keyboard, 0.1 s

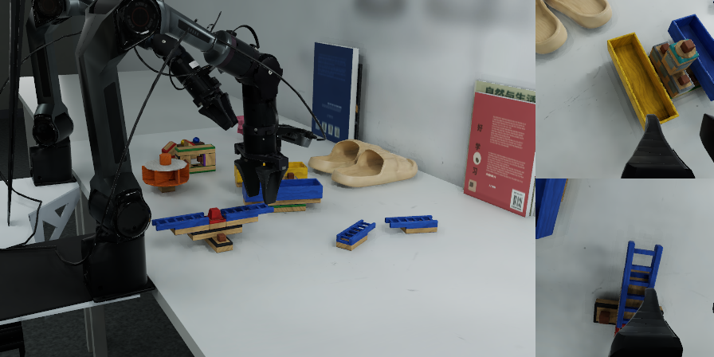R -6 358 1032, 4 100 0, 57 -3 -82, 48. L -81 294 1332, 64 74 -19, -23 -5 -97, 38. Camera 451, 0 30 95, 100 -1 0

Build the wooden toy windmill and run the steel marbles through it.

R> d10 q1 L> x1
